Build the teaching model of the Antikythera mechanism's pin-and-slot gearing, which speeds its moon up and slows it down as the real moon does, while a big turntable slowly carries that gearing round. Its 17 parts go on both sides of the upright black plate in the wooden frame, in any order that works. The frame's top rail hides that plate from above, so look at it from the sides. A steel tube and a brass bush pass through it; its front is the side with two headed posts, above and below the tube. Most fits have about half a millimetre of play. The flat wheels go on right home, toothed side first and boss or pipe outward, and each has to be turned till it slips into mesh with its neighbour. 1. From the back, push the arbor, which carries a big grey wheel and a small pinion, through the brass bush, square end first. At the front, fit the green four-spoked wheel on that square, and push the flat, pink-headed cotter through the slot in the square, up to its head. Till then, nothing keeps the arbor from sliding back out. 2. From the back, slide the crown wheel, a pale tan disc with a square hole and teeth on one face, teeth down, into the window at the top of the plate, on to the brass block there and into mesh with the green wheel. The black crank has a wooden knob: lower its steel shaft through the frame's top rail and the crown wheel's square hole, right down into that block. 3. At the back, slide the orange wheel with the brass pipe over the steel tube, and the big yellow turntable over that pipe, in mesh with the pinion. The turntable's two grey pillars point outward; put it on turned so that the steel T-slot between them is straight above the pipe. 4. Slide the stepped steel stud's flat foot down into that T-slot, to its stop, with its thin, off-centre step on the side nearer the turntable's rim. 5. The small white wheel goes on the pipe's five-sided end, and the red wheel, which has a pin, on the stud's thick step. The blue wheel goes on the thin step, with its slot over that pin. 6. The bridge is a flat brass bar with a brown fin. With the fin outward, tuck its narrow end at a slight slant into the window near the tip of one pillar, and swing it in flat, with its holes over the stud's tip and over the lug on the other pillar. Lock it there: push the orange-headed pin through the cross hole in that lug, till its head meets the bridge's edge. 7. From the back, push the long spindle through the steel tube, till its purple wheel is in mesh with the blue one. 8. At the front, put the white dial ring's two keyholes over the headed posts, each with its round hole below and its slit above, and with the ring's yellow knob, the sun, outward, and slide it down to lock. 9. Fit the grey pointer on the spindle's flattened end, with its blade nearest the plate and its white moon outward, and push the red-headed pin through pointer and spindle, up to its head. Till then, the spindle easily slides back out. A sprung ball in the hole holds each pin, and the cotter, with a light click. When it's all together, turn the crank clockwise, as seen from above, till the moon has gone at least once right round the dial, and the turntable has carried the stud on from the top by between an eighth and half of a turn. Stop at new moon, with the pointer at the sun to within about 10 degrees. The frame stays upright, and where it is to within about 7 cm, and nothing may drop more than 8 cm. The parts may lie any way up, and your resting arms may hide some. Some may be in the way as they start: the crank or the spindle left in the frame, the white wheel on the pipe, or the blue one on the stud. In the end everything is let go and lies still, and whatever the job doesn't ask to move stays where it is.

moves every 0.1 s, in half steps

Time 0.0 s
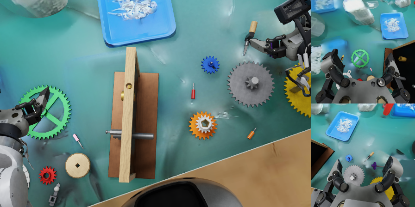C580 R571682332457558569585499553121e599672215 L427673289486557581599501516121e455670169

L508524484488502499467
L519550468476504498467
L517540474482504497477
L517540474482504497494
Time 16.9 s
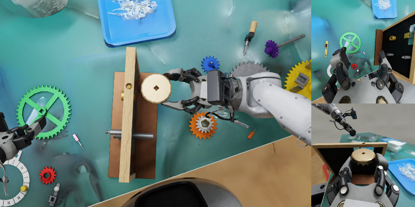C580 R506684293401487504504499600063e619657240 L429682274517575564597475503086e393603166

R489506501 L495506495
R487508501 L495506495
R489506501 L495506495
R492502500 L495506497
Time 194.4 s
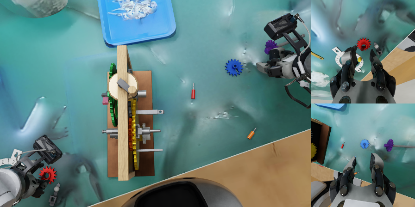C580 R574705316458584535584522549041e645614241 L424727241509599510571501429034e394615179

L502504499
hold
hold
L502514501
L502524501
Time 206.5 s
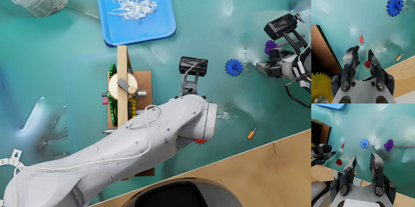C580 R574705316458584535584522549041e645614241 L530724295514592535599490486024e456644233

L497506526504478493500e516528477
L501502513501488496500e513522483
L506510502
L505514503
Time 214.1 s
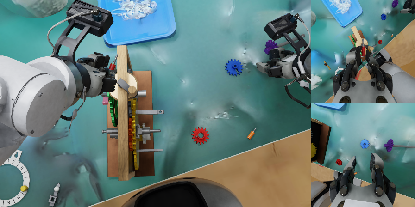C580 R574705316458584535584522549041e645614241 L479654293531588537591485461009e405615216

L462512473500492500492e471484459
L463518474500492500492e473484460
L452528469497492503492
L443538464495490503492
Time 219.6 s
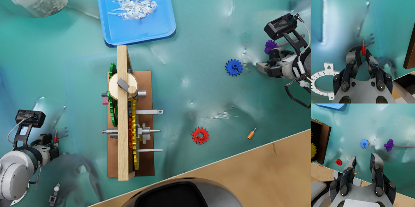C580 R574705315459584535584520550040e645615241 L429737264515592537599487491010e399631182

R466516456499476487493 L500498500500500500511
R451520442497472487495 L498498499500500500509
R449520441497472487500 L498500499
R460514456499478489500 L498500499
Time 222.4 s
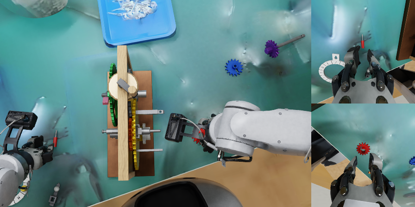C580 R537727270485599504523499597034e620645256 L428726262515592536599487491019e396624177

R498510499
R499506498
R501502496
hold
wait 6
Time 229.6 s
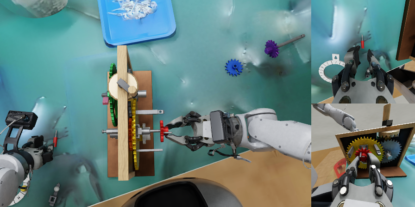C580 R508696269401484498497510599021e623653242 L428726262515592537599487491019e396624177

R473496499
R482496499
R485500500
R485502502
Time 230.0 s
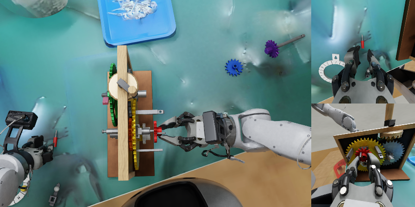C580 R504695269401483498496510599021e621654243 L428726262515592537599487491019e396624177

R485502502
R491500502
R494500500
R491500502
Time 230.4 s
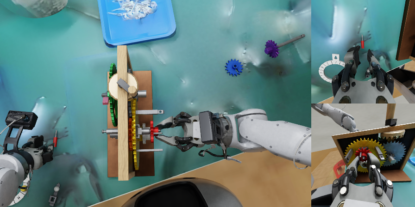C580 R502696269401483498496510599021e619655243 L428726262515592537599487491019e396624177

R489500501
R489500501
R494500500
hold
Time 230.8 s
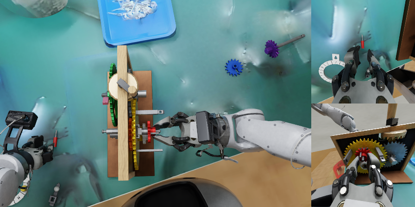C580 R501696269401483498496510599021e618656243 L428726262515592537599487491019e396624177

hold
hold
R494500500
R490500499502500499490
R490498499
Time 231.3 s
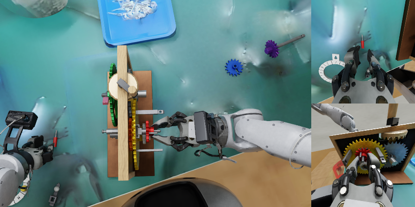C580 R499696269401484498497510599021e618656243 L428726262515592537599487491019e396624177

R490498499
R490498499
R490498499
R490500499
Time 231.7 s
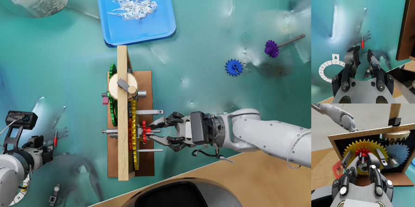C580 R498696269401484498497509599021e617657243 L428726262515592537599487491019e396624177

R490500499
R494498500
hold
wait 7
R498500499500500500514
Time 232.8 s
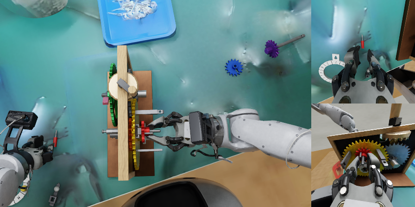C580 R497696269401484498497510599022e616657243 L428726262515592537599487491019e396624177

R498500499500500500509
R498500499500500500508
hold
R527502501
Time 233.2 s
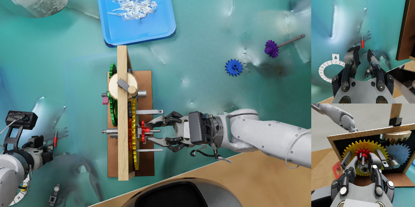C580 R497695269401483498497509599030e617657243 L428726262515592537599487491019e396624177

R553504502
R571514514501500488500
R570522527500502475500
R560516532502502476500
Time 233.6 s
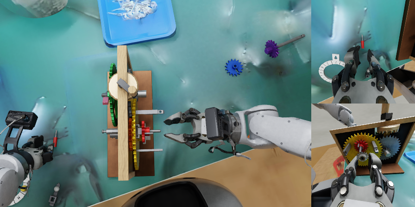C580 R509699272400493499498510600030e624651243 L428726262515592537599487491019e396624177

R556512538503502472500
R556516546503502466500
R540508535502502478500
R540508537504502476496
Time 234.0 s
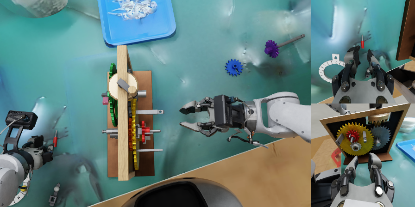C580 R518702279401513500501509600029e631643244 L428726262515592537599487491019e396624177

R545516541503500466500
R536506536504500478500
R535504538504502478500e515480498
R545518541500502467500
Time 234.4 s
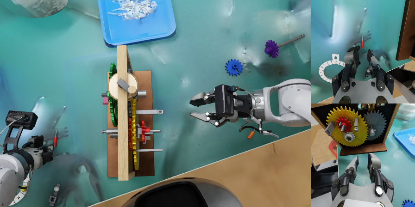C580 R526706286406533501504508600026e634638245 L428726262515592537599487491019e396624177

R533506533502502478500
R533506533504502478500
R543516540502502468500
R534506536502502478500
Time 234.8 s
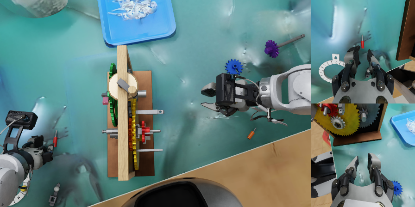C580 R533709293414551503507506600026e636634246 L428726262515592537599487491019e396624177

R532502537502500478500
R545516543500500467500
R535506540504502478500
R533506540503502480500
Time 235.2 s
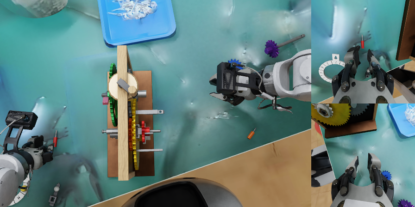C580 R540712300424565503508505600026e636632248 L428726262515592537599487491019e396624177

R547518543500502469500
R534508538502502478500
R529506539502502478500
R543516542500502469500
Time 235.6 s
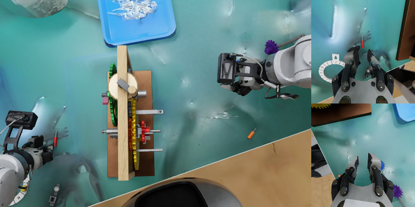C580 R549715307439579504510503599026e634632251 L428726262515592537599487491019e396624177

R532508537502502478500
R530510537500502477500
R543520540498502468500
R530512535500502477500
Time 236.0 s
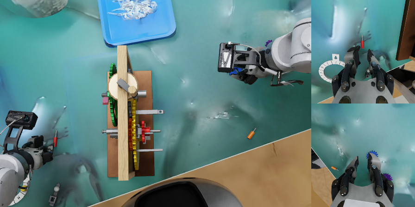C580 R557719314456590504512501599026e630633255 L428726262515592537599487491019e396624177

R523512531500500484500
R528518528501500482500
R527516530501502480500
R521512524500502484500
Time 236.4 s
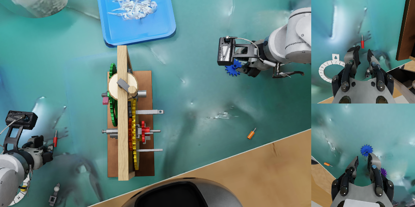C580 R562722320468595505513500599026e627634258 L428726262515592537599487491019e396624177

R510506515500500492500
R504512507
R503516505499500496500
R501518502
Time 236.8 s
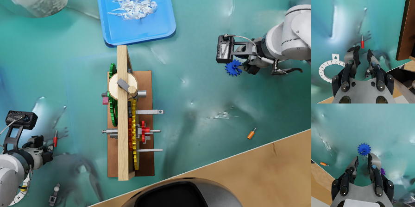C580 R563724322471596504513499599026e624635260 L428726262515592537599487491019e396624177

R499514502
R501512502
R504514501501500498500
R504516501
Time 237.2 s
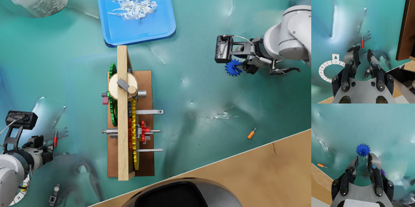C580 R563726323472596505514499599026e623636260 L428726262515592537599487491019e396624177

R502512499
R501506498
R501504496
R501504496
R503504497
R503502497
R503502497
R503502497
R503502497
R503502497
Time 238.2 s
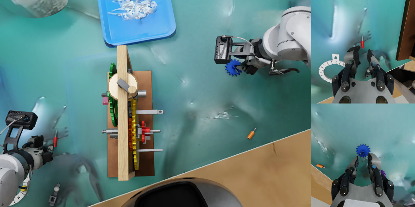C580 R563727322472596505514499599026e623637260 L428726262515592537599487491019e396624177

hold
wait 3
R498514501
R496524501
R496528499
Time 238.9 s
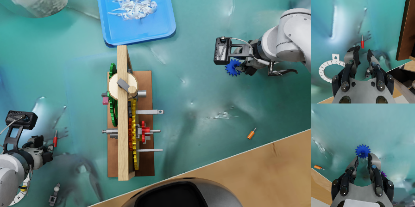C580 R563730323472596505513499599026e622638260 L428726262515592537599487491019e396624177

R496518499
R498514499
R496512499
R496514499
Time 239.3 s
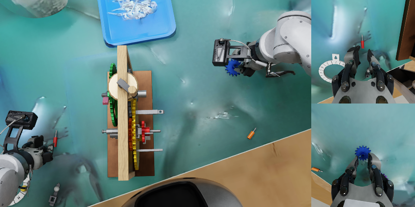C580 R563733322472596505513499599026e620639261 L428726262515592537599487491019e396624177

R496514499
R498514499
R498512499
R498510501
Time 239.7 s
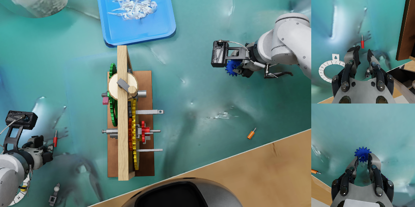C580 R563735322472596505513499599026e619640261 L428726262515592537599487491019e396624177

R498506499
hold
hold
hold
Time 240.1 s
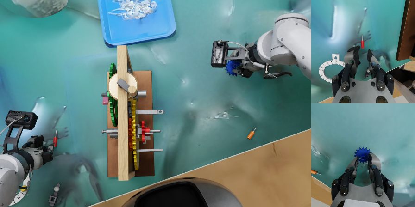C580 R563736322472596505513499599026e619640261 L428726262515592537599487491019e396624177

R499500502500502500473
R499500502500502500473
R498500499500500500485
R498500499500500500487
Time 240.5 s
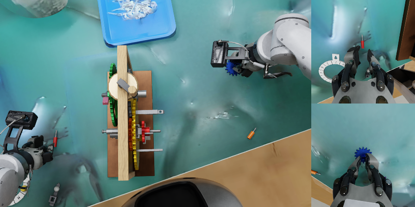C580 R563736322473596505514499599013e619640261 L428726262515592537599487491019e396624177

R498500499500500500487
R500500500500500500487
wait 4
R498474499
R498448499
R487436493492510508490
R477438484483520518490
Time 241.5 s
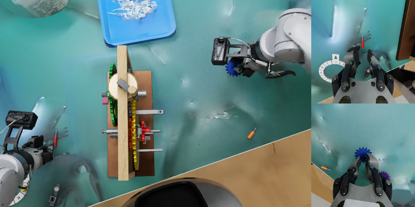C580 R561727319469595500518506598013e622638260 L428726262515592537599487491019e396624177

R473454476480524522490
R474466474478524521490
R474476466476522521490
R473478468478522519490
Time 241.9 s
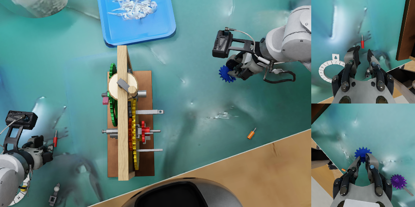C580 R554721313454588492532525591013e625636258 L428726262515592537599487491019e396624177

R475480469478524519490
R473480468478524521490
R474480466476522521490
R474480466476522521490
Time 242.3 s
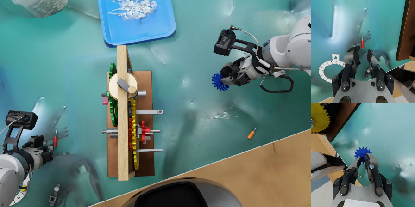C580 R548717306440578486540545579013e627636256 L428726262515592537599487491019e396624177

R473480468478522521490
R473480468478524521490
R474480466476524521490
R476480465476522521490
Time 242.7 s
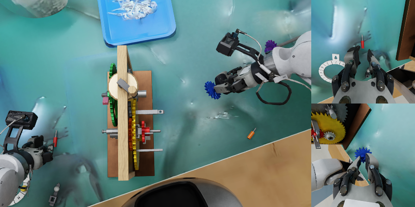C580 R542713299426565485544564563013e630636252 L428726262515592537599487491019e396624177

R476480467476522521490
R474480466476522521490e513508473
R474480466476522521490e514508471
R472480464476524521490
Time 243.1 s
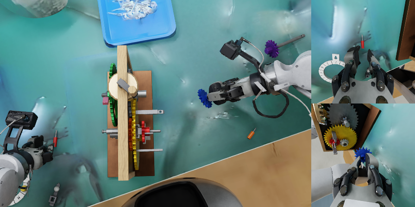C580 R537709292415551488542580544013e633637247 L428726262515592537599487491019e396624177

R474482464476524521490
R474482464476522521490
R474482464476522521490
R472480464476522521490
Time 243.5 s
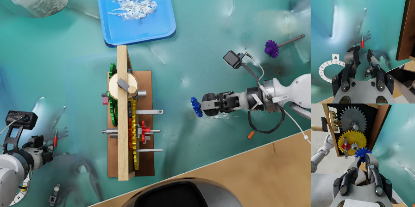C580 R531705285407536496534591522013e635638243 L428726262515592537599487491019e396624177

R473480462476522521490
R472480464476522521490
R473480462476522521490
R473480460476522521490
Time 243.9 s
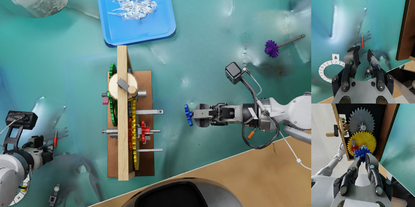C580 R525700279403522507522598502013e637639238 L428726262515592537599487491019e396624177

R469482459475520523490
R467482458475520523490
R466482464476520521490
R467484469481516518490
